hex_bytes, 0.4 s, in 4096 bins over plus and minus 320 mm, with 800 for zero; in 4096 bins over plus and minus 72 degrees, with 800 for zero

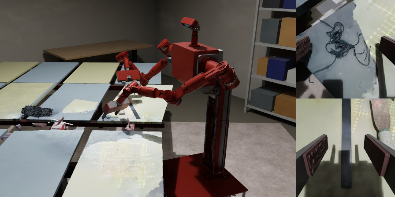R -127 730 2117, 15 82 -56, -97 0 -25, 49. L -255 809 1887, -43 73 53, 77 -1 64, 94. Camera 827, 0 34 94, 100 0 0

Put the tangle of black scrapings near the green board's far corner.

80080080080080080079185A7D86AC7FD803800003
